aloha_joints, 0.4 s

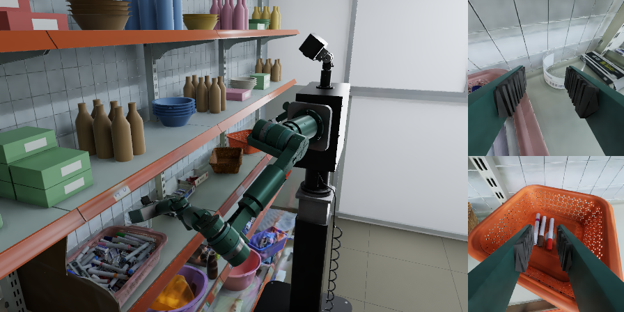R joints 104 -68 -27 -102 -147 -84 147, 459 -750 133, 81 -9 -58, -12 -99 -1, 28. L joints 78 29 -48 -100 10 21 -73, 534 453 127, 81 -35 -47, -41 -91 -1, 45. Camera -225 1396 779, 35 -87 -34, -93 -37 0
[1.370, 0.514, -0.835, -1.743, 0.166, 0.375, -1.269, 0.56, 1.816, -1.184, -0.476, -1.778, -2.572, -1.474, 2.564, 0.35]

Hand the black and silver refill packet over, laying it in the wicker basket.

[1.424, 0.491, -0.890, -1.702, 0.178, 0.299, -1.285, 0.54, 1.816, -1.184, -0.476, -1.778, -2.572, -1.474, 2.564, 0.35]
